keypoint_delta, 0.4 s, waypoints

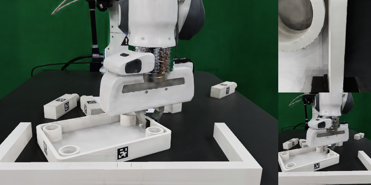R 25 216 535, 0 100 0, 85 0 52, 6. Camera 239, 1 28 96, 100 -2 0

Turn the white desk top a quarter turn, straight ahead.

R498450504505500503495500497
